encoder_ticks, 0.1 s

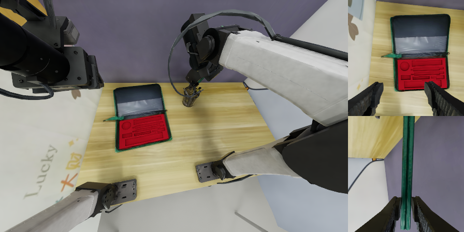R joints 17 93 83 -49 51 -110, 398 -242 256, 53 -65 -54, 84 49 24, 13. L joints -15 78 98 -84 -8 -14, 276 180 317, 46 1 -89, 1 -100 -1, 50. Camera 53 13 518, 44 -17 -88, -18 -98 9
2245,3109,2992,1485,2630,793,13,1874,2930,3164,1094,1959,1890,50

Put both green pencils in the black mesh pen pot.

2241,3105,2970,1513,2659,779,8,1874,2930,3164,1094,1959,1890,50
